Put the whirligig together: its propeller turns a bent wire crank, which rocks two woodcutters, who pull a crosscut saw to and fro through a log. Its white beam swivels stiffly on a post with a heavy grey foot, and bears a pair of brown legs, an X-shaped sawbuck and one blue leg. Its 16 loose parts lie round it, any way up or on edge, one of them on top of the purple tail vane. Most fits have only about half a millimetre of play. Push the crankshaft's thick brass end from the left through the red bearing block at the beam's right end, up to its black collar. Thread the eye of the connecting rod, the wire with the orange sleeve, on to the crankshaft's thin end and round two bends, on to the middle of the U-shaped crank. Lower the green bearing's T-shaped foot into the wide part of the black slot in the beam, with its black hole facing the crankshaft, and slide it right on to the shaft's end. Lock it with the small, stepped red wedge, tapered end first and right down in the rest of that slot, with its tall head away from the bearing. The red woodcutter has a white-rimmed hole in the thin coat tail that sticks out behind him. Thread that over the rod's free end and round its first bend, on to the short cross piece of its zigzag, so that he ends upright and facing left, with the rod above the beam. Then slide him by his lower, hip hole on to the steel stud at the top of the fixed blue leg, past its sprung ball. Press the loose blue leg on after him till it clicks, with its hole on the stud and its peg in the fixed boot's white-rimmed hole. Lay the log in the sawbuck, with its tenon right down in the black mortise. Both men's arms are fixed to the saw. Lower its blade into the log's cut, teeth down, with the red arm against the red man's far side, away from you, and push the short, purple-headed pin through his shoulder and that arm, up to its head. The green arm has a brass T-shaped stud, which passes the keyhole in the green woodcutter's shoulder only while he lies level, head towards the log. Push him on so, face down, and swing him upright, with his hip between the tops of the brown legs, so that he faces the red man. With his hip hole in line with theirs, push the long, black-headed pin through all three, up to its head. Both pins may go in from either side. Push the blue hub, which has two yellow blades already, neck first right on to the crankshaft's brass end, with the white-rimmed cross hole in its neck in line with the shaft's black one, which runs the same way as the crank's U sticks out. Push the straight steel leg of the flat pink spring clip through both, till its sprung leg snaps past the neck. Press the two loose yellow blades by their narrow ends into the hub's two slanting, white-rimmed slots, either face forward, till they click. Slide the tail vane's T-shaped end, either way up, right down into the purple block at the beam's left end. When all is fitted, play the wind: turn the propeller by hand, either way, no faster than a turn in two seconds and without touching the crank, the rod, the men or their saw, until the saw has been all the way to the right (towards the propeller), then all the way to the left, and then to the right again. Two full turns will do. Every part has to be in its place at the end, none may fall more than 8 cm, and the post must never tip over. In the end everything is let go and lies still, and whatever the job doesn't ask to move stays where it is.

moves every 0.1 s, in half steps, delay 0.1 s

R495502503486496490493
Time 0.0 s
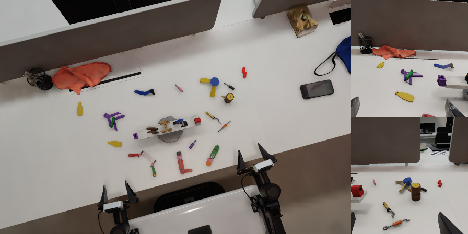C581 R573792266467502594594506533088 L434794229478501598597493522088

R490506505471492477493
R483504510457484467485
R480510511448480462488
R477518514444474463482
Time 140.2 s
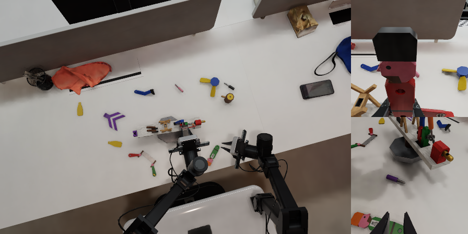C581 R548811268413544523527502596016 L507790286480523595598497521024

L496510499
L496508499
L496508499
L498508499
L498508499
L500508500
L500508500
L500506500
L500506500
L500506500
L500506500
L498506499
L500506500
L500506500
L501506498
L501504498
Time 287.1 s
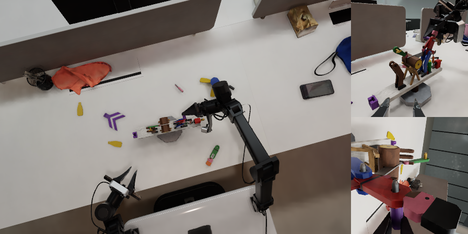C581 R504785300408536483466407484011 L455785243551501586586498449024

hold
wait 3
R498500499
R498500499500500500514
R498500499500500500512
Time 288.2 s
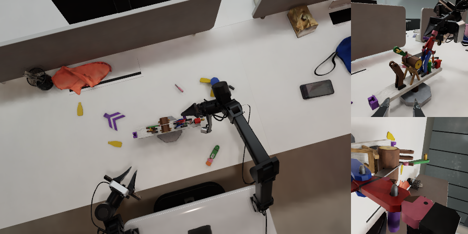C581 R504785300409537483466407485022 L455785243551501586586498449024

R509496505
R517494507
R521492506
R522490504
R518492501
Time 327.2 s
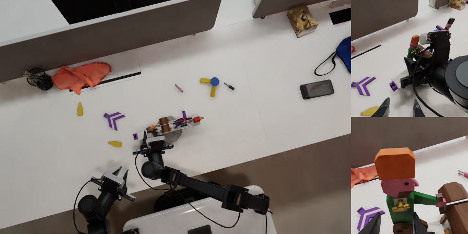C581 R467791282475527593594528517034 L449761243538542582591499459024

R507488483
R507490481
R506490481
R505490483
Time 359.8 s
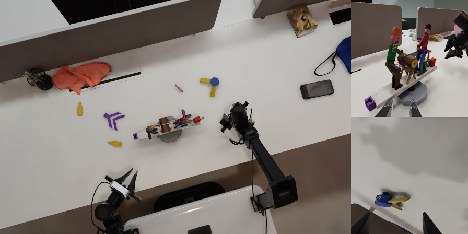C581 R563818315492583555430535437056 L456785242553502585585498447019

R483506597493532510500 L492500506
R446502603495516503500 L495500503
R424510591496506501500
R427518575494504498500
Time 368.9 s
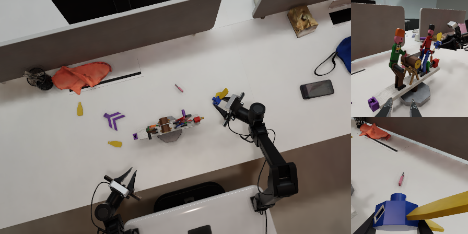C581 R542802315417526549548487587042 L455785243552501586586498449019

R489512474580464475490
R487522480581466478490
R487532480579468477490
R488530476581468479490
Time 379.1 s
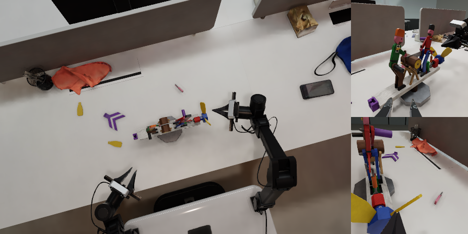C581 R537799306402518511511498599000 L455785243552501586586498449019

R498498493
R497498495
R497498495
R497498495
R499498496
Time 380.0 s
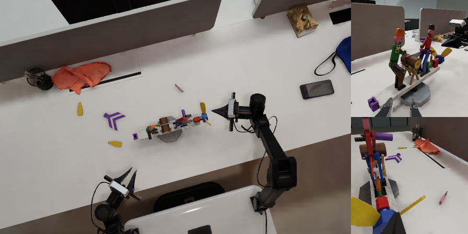C581 R537798306402517510510500599000 L455785243552501586586498449019

R487500496
R473500494
R464498496
R463498500
R470504516
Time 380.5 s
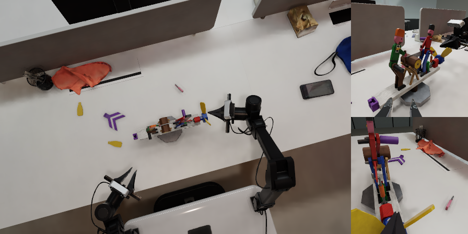C581 R531798303402517508508501600000 L455785243552501586586498449019

R475510530
R486522542
R490528543
R493532540
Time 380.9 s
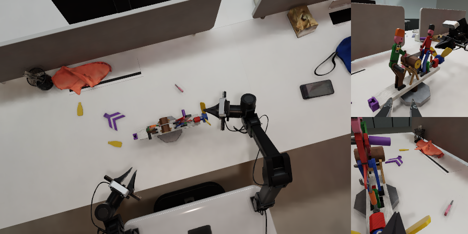C581 R527801308402517508508501600000 L455785243552501586586498449019

R491534537
R493538531
R494540527
R498542522
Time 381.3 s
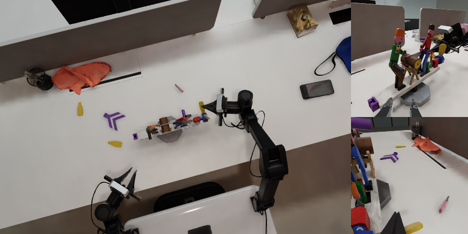C581 R526807313402517508508501600000 L455785243552501586586498449019

R497542518
R499542512
R500544506
R502546499
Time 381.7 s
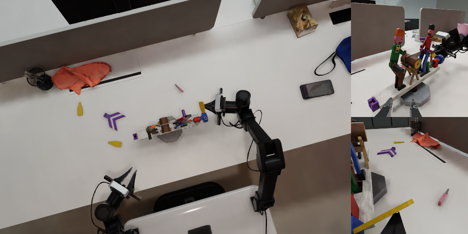C581 R526814314402517508509501600000 L455785243552501586586498449019

R504546495
R505542489
R506540485
R507536481
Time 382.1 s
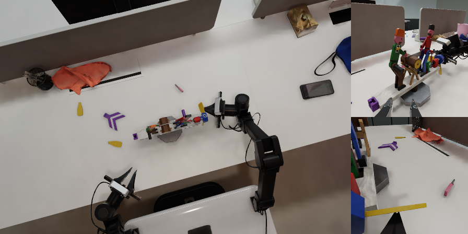C581 R526822311402517508509501600000 L455785243552501586586498449019

R509534477
R510528474
R510524472
R508514486
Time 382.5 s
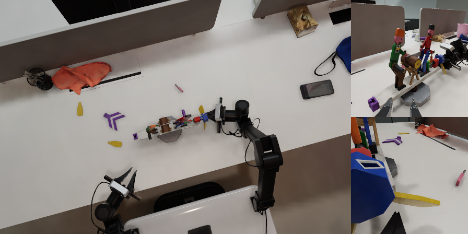C581 R528827304402517508509502600000 L455785243552501586586498449019

R508504488
R508500486
R509502484
R507502491
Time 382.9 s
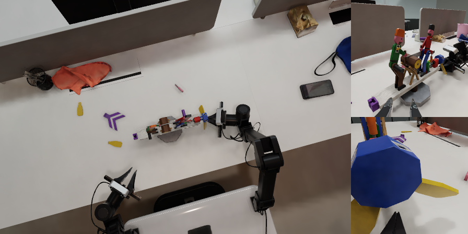C581 R529828300402517508509502600000 L455785243552501586586498449019

R505500495
R506498493
R507498491
R507498491
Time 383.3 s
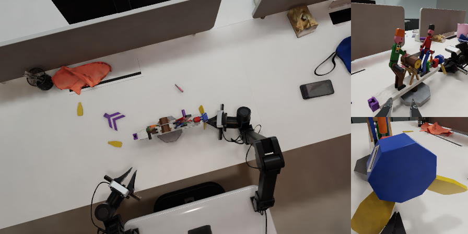C581 R530828298402517509509502600000 L455785243552501586586498449019

R505498491
R503498497
hold
R503500505
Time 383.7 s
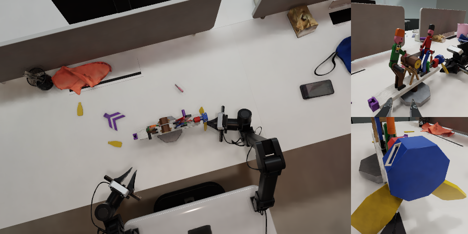C581 R530827296402517509509502600000 L455785243552501586586498449019

R503500505
R501502504
R501502504
hold
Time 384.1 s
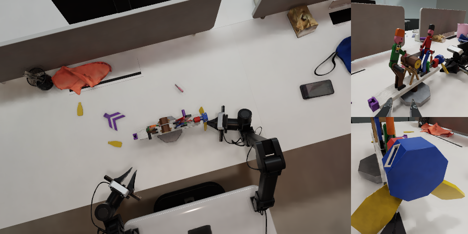C581 R530827297402517509510501600000 L455785243552501586586498449019

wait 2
R501500498
R504500495
R502498492
R502496492
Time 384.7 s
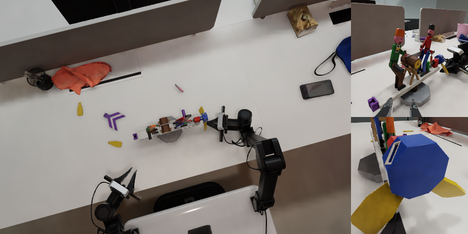C581 R531828296402518510510502599000 L455785243552501586586498449019

R502494492
R502494492
R502496494
R501496498
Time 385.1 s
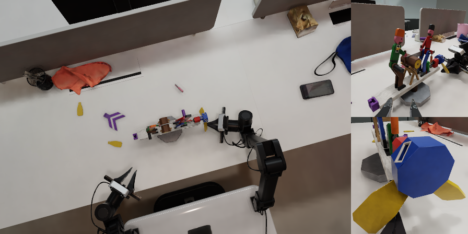C581 R531827295402518510510502599000 L455785243552501586586498449019

hold
hold
R501496498
R501496496
R504500501
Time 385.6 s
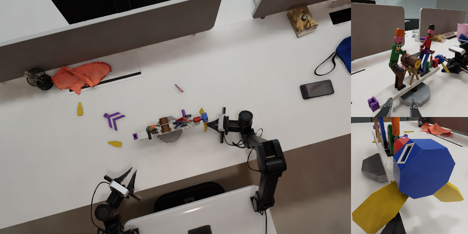C581 R531827294402517510510501599000 L455785243552501586586498449019

R505502510
R516504515
R529506516
R525484515
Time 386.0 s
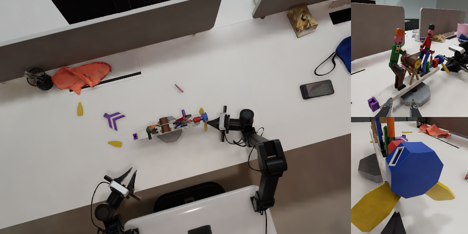C581 R534826298402518511511499599000 L455785243552501586586498449019

R515462515
R502452509
R498456506
R498472501
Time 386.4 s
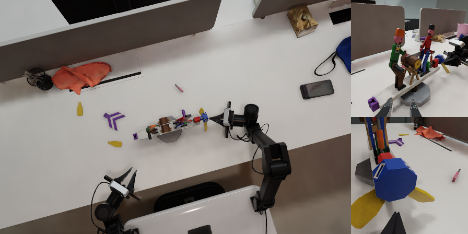C581 R536819301402518511511500599000 L455785243552501586586498449019

R496480499
R496484499
R496482499
R496482499
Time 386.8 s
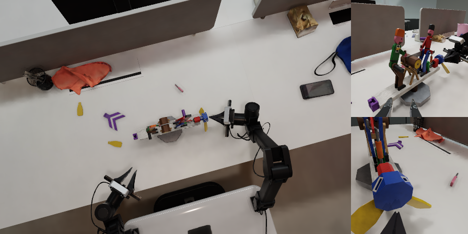C581 R536816302402518511511500599000 L455785243552501586586498449019

R496484499
R496486499
R496486499
R493490496
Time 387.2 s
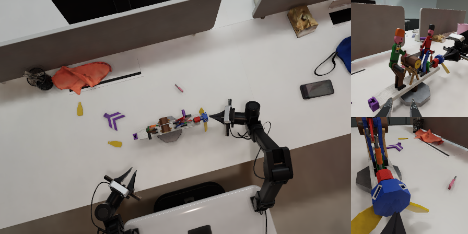C581 R536814302402518511511500599000 L455785243552501586586498449019

R489494495
R487496494
R489498495
R491498495
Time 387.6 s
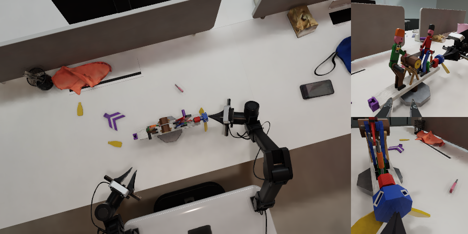C581 R534813302402517510510500600000 L455785243552501586586498449019

R490498497
R490498499
R490500499
R494500498
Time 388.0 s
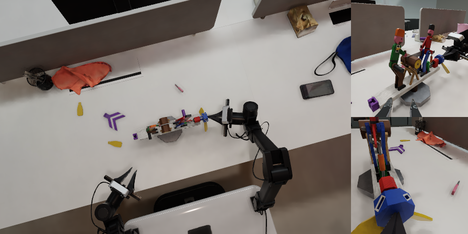C581 R533813301402517510510499599000 L455785243552501586586498449019

R497500497
R497502497
R495500496
R495500496
R497500497
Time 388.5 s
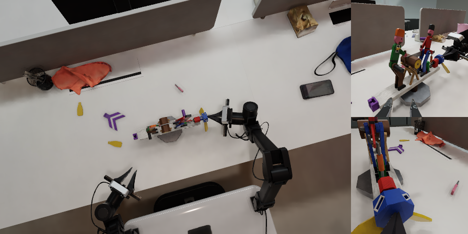C581 R533813302402517511511500599000 L455785243552501586586498449019

R497500497
R497500497
R497500497
R497500497
R497500497
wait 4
R510498501500498500514
R518496503500498500510
R522496502499498502507
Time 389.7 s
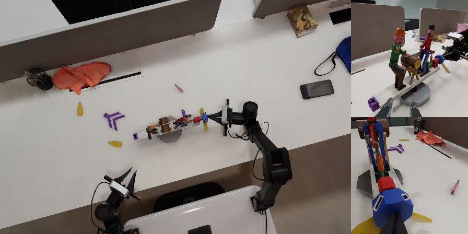C581 R533813302402518510510501599010 L455785243552501586586498449019

R526492503499498502512
R528490510502502501512
R529492515502504501508
R529492515
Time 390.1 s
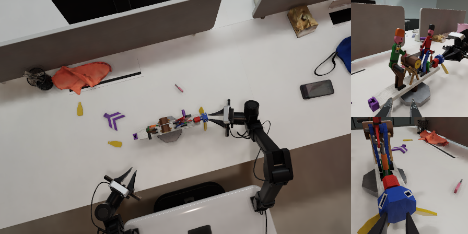C581 R535812301402518508508503600021 L455785243552501586586498449019

R529492515
R526492512
R520492510
R514494508
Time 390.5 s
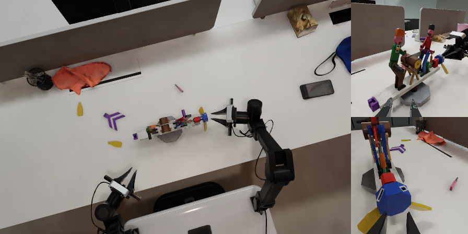C581 R538812302402518508509503600021 L455785243552501586586498449019

R514496510
R514496510
R514494510
R510496507
R507498504
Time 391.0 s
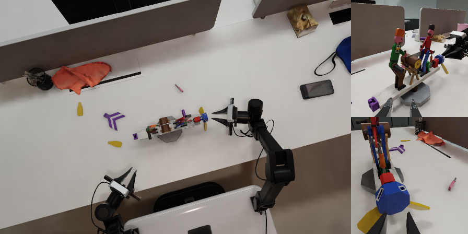C581 R539811303402517509510502599021 L455785243552501586586498449019

R503498503
hold
hold
hold
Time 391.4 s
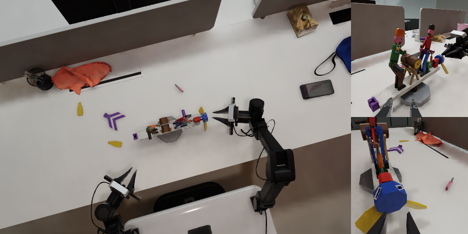C581 R539811303402517510510502599021 L455785243552501586586498449019

hold
R500474500
R499446502
R489430518496504493500
R477436531490510485500
R446488566476526466500
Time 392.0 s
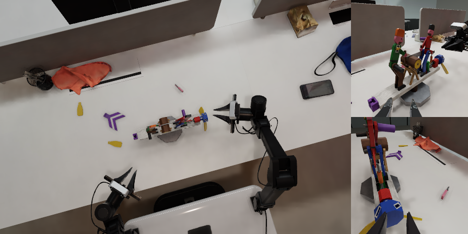C581 R537798306403520511511502599021 L455785243552501586586498449019

R423534594468538453500
R421564596465546448500
R433568583468548451500
R442554571476548454500
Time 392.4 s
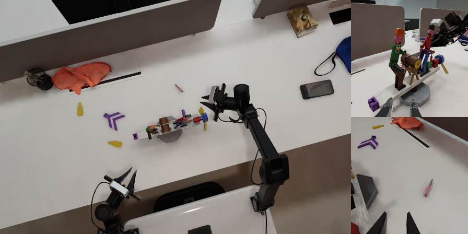C581 R522804322417549526535510593021 L455785243552501586586498449019

R446546564482550455500
R456540546487546459500
R465536534491542464500
R478542525496534472500
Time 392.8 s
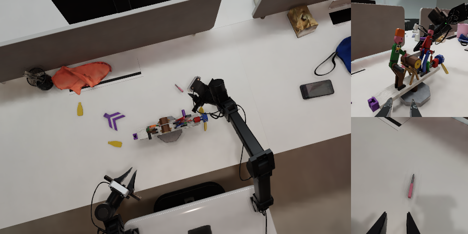C581 R511809331440569539559505581021 L455785243552501586586498449019

R485550523500530479500
R496564515500520485500
R499568512500514492500
R501560511503508497500
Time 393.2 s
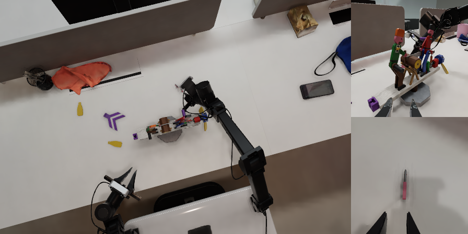C581 R509819332452575544568500574021 L455785243552501586586498449019

R502556509502506499500
R502532509
R500514506
R500502506
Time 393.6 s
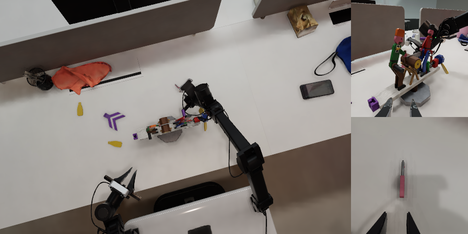C581 R509826333452575545569500573021 L455785243552501586586498449019

R502504507
R502502507
R502502507
R501504504
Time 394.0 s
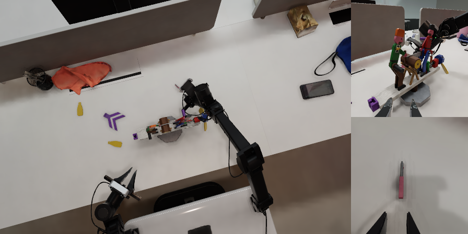C581 R509826333453575546569499572021 L455785243552501586586498449019

hold
hold
hold
hold
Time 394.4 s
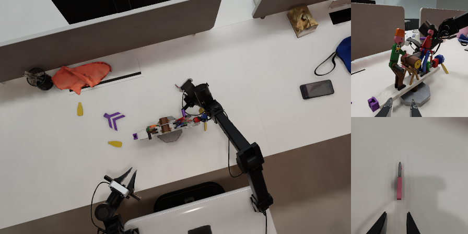C581 R509826333453575547570499572021 L455785243552501586586498449019

hold
R495510505
R488520511
R485522515
R485514515
R486510513
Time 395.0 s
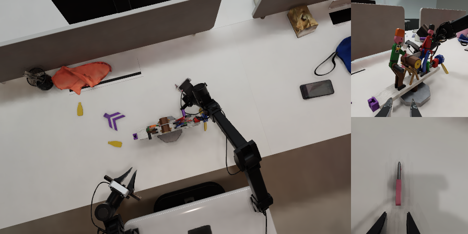C581 R507831335454576546570499572021 L455785243552501586586498449019

R488510511
R492506506
R494502507
R493502510
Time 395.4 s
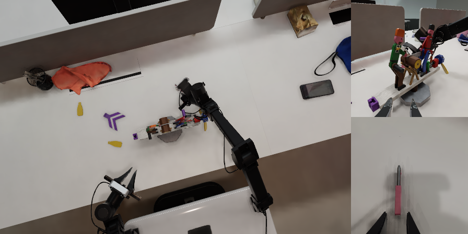C581 R505833336454576546570499572021 L455785243552501586586498449019

R493502509
R494506507
R491506508
R492504506
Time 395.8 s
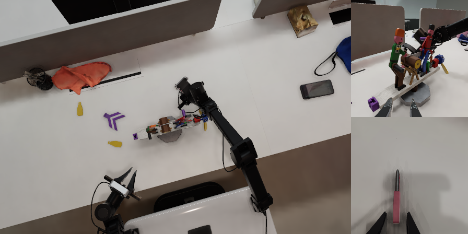C581 R504835338453575546570499572021 L455785243552501586586498449019

R497500503
R499496502
R499496502
R500496500
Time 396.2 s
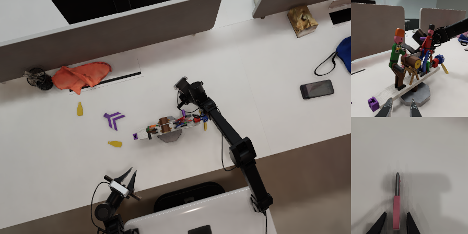C581 R503835338453575547570499572021 L455785243552501586586498449019

hold
R502498501498500499478
R500498500500500500478
R500498500500500500490
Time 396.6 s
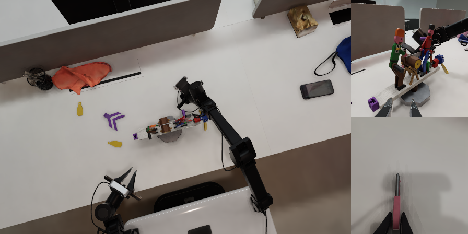C581 R503835338453575546570499572005 L455785243552501586586498449019

R500500500500500500495
R502500501500500500495
R500500500500500500495
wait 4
R500482500
R500464500
R500452500
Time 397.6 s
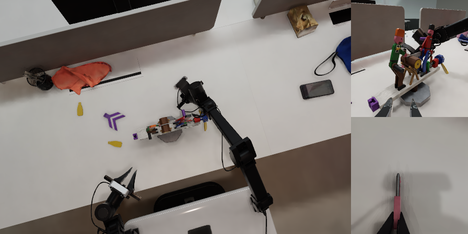C581 R504834338454576545570499572005 L455785243552501586586498449019

R499446502
R499460502
R500480500
R500490500
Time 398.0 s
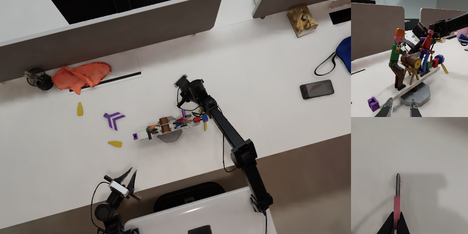C581 R504828338454576546570499572005 L455785243552501586586498449019

R500490500
R500488500
R500488500
R500490500
R500494500
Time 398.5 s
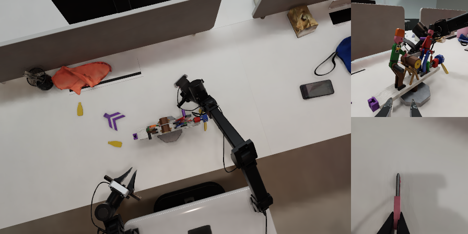C581 R504827338454576546570499572005 L455785243552501586586498449019

hold
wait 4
R499480504509494496495 L513502518498504501500
R495460509519488493495 L527504535496510501500
R494422513535478485495 L552510559495514503500
